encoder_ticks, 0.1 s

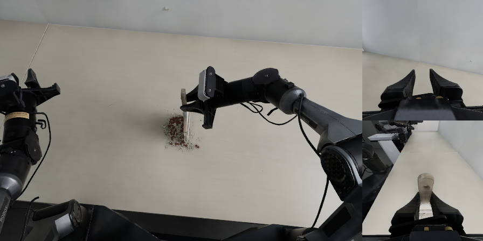R joints 24 110 -71 72 53 -111, 322 31 182, 1 85 -53, 100 -1 2, 23. L joints 22 62 -22 -2 -23 2, 304 429 279, 91 38 -16, 39 -92 1, 35. Camera -24 17 790, 43 3 -90, 9 -100 1
2326,3295,1242,2865,2656,787,23,2294,2755,1803,2026,1788,2066,35

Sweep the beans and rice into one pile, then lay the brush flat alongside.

2330,3284,1254,2867,2643,801,0,2294,2755,1803,2026,1788,2066,36
